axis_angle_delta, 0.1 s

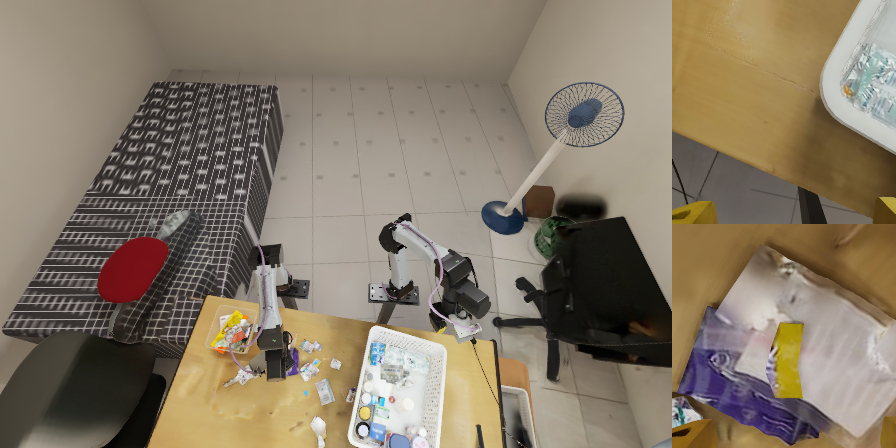R 288 -190 77, 4 -7 -100, -77 -64 1, 59. L 198 354 265, 40 14 -91, 33 -94 0, 55. Camera 482 18 1269, -54 -3 -84, -6 100 0

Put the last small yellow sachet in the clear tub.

right position: -0.1 0.0 -0.1; gripper: 5.9
left position: 0.0 0.0 0.0; rotation: -0.73 -0.66 -0.17 0.1; gripper: 5.5
